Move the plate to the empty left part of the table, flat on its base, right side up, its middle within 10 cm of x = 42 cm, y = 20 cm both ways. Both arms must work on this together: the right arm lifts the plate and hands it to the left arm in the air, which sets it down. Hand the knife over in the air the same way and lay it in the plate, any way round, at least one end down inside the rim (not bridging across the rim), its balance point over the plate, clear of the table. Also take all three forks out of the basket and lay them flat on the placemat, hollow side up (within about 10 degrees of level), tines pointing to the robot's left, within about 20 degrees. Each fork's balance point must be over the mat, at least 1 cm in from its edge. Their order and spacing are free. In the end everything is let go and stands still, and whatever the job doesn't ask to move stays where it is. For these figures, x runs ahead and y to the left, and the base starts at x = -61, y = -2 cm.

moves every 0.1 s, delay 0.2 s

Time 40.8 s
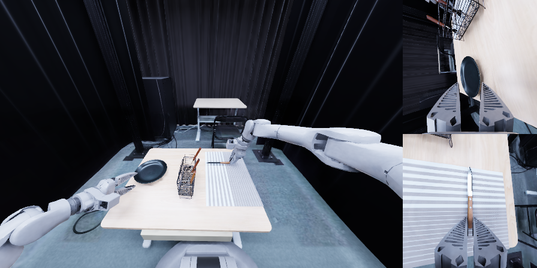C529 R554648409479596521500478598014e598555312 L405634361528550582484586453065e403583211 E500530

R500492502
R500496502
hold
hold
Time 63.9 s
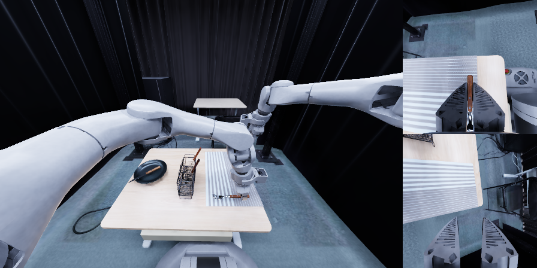C529 R578603411501593536513464592073e612521307 L553643344521597515498516401015e467518323 E500530

L498501501
hold
hold
hold
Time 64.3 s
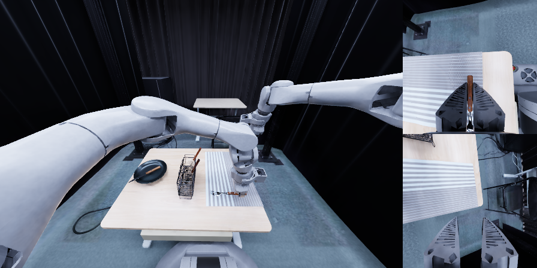C529 R578603411501593536513464592073e612521307 L552644346519597517498518402015e470517322 E500530

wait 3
L498506501
L497512501
L498512500
L500511500e504497498
L501512501e506496498
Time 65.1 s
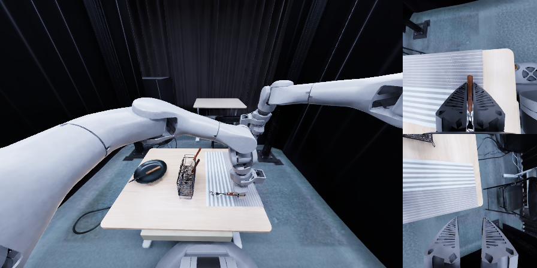C529 R578603411501593536513464592073e612521307 L551647345518597517497518402015e471517322 E500530

L504505501
L503504499
L501506499
L501504499499500499514
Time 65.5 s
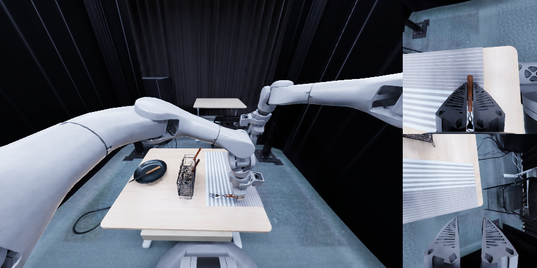C529 R578603411501593536513464592073e612521307 L551650346518597518497519402015e472518321 E500530

L501501499499500499513
L501495501500500500516
L501490500500500500508e502488498
L501486500500500500513
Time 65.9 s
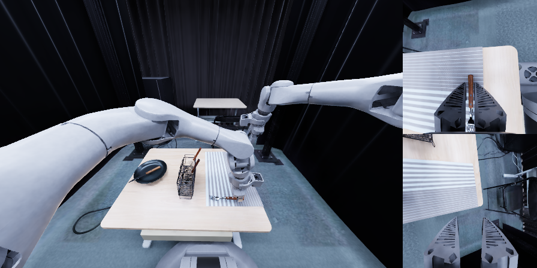C529 R578603411501593536513464592073e612521307 L551651346518597517498518402027e472517321 E500530

L502484501500500499510
L501484500500500499506
L499484500
L499489501
